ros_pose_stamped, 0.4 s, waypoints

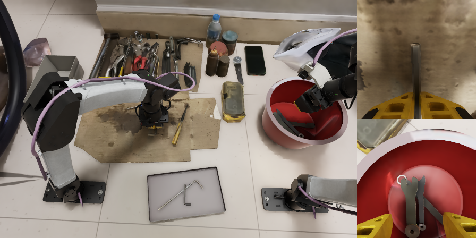R 280 -372 174, 32 27 -91, 65 -76 0, 49. L 243 107 29, -2 3 -100, 8 -100 -3, 6. Camera -83 -6 722, 46 4 -89, 4 -100 -2
right_pose: {position: {x: 0.2797, y: -0.3716, z: 0.1745}, orientation: {x: -0.916, y: -0.338, z: -0.202, w: 0.075}}
right_gripper: {position: 0.0489}
left_pose: {position: {x: 0.2432, y: 0.1067, z: 0.0291}, orientation: {x: -0.999, y: -0.040, z: 0.011, w: 0.013}}
left_gripper: {position: 0.0056}

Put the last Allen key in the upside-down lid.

right_pose: {position: {x: 0.2796, y: -0.3721, z: 0.1740}, orientation: {x: -0.916, y: -0.340, z: -0.202, w: 0.075}}
right_gripper: {position: 0.0497}
left_pose: {position: {x: 0.2256, y: 0.0960, z: 0.0731}, orientation: {x: -0.999, y: -0.036, z: 0.002, w: 0.000}}
left_gripper: {position: 0.0000}
